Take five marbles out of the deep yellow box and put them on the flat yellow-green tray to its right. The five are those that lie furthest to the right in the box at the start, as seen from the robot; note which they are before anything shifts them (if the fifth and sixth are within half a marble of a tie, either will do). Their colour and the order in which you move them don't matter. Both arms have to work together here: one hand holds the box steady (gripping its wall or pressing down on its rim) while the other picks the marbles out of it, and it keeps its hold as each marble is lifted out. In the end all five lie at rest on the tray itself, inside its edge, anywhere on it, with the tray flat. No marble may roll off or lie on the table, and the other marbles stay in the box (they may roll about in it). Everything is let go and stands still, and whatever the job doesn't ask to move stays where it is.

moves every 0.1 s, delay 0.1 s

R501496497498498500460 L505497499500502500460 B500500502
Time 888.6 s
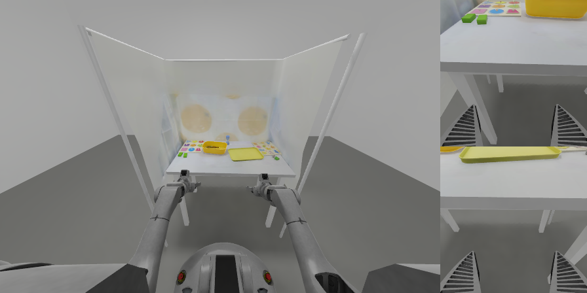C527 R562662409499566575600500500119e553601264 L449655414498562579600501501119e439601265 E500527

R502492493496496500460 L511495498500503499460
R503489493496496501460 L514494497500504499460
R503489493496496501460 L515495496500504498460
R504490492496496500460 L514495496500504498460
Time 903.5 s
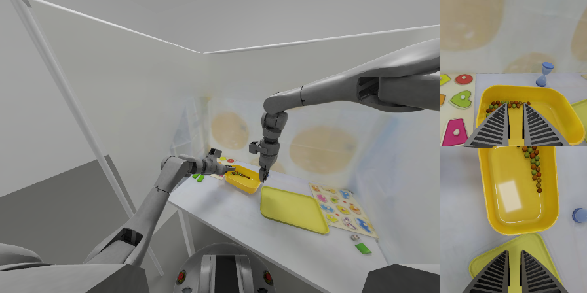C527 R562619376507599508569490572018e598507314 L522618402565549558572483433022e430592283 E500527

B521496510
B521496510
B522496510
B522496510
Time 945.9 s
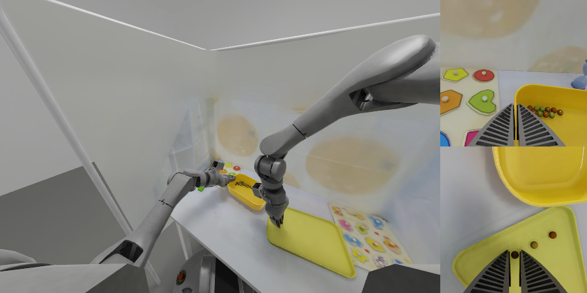C528 R569647335531595501570476567019e594506318 L524638403565548558572484433004e430598280 E500527

hold
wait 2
R499484503
R498468505
R491465519502499501500
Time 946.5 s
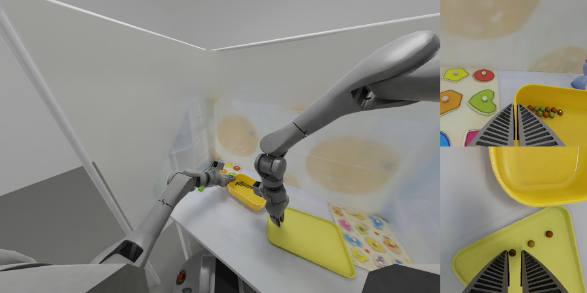C528 R569641336532595501570476567019e593503317 L524638403565548558572484433004e430598280 E500527

R486470532505497502500
R485473537506497502500
R485473537506497502500
R485473538505497501500
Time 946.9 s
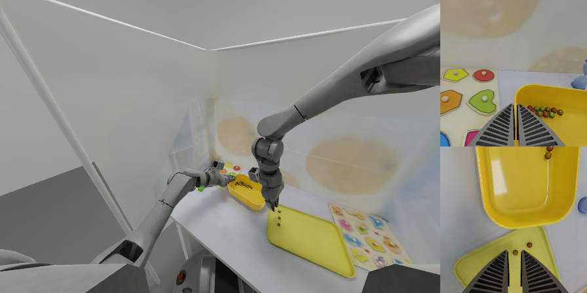C528 R563632347529595508569473568019e592498316 L524638403565548558572484433004e430598280 E500527

R485473538505496501500
R485473538506496501500e495497501
R485473537506497501500
R491487526503498501500
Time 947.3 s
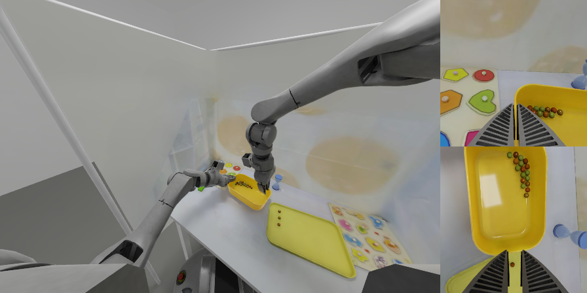C528 R556620365526595519566468568019e589496316 L524638403565548558572484433004e430598280 E500527

R495501515
R496508509
R495508510500499500500
R495508510
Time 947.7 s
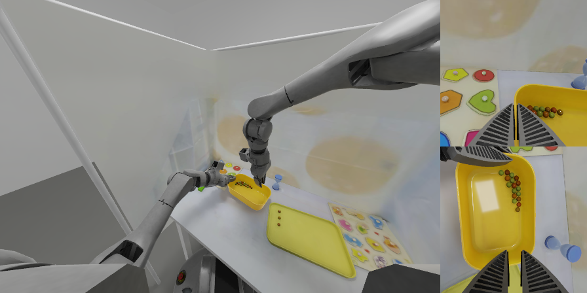C528 R554621371525595520565468569019e587498318 L524638403565548558572484433004e430598280 E500527

R495507510501500500500
R495507510
R495506509
R495507508
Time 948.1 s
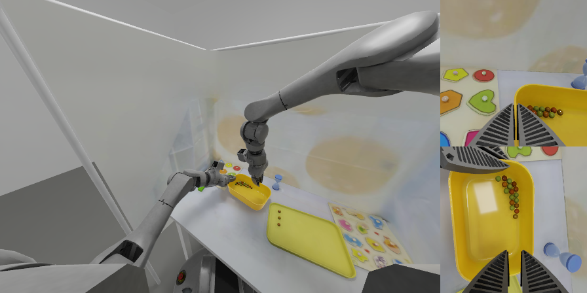C528 R553624375525594522565467568019e584501320 L524638403565548558572484433004e430598280 E500527

R495509509500499500500
R496510509
R496511508500499501500
R496510508
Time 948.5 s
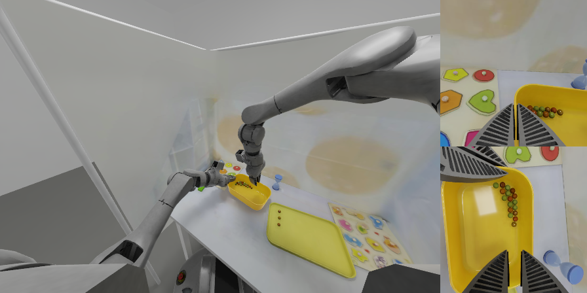C528 R551628380525594523564466569019e582505322 L524638403565548558572484433004e430598280 E500527

R495510509
R495510509
R496509506500499500500
R497509504
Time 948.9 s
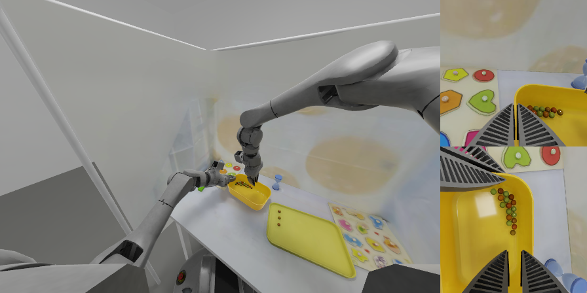C528 R550631383524594523564466569019e580509323 L524638403565548558572484433004e430598280 E500527

R497509504
R497508504
R497508503501500501500
R497507503
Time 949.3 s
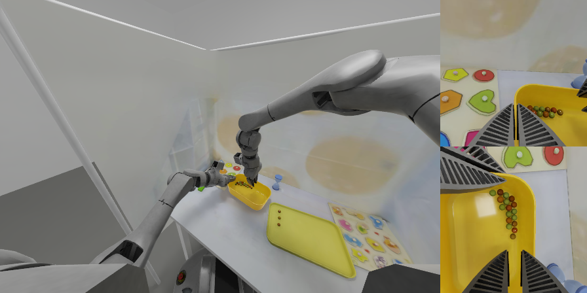C528 R549635385524594524564466569019e579512324 L524638403565548558572484433004e430598280 E500527

R499506503
R500506503
R499506503
R499505502
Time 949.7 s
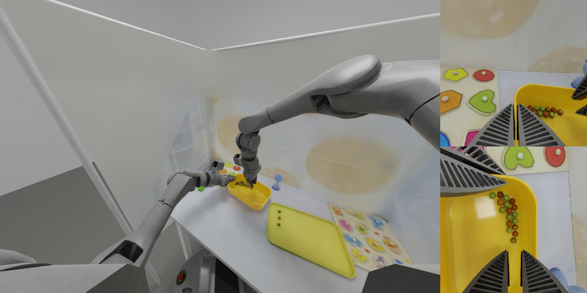C528 R549637386524594524564466569019e579513325 L524638403565548558572484433004e430598280 E500527

R499505502
R499505502
R499505502
R500505502501499500500
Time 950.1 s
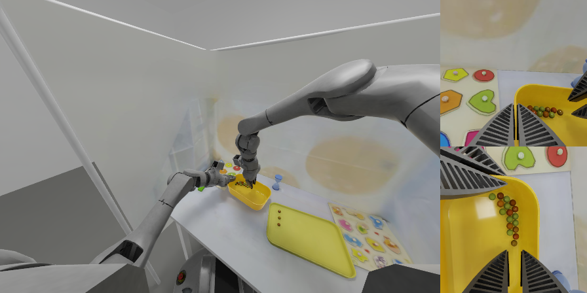C528 R549639387524594524564466569019e578515325 L524638403565548558572484433004e430598280 E500527

R500505503
R500505502
R500505502
R499505502
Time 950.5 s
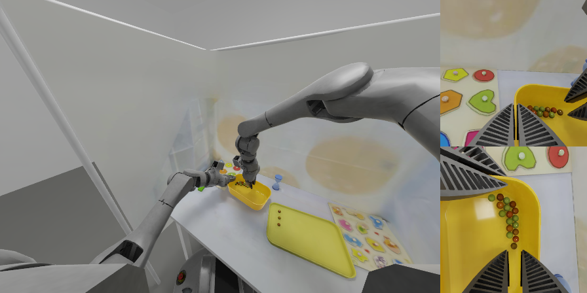C528 R549640388524594526563465569019e578516325 L524638403565548558572484433004e430598280 E500527

R500504502
R500503501
hold
hold
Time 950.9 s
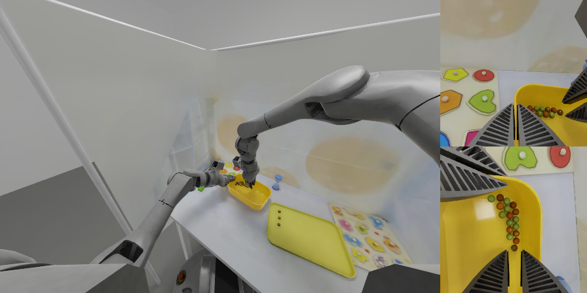C528 R548642388524594525563465569019e577517325 L524638403565548558572484433004e430598280 E500527

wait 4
R500505501
R500509502
R501511502
R502510502
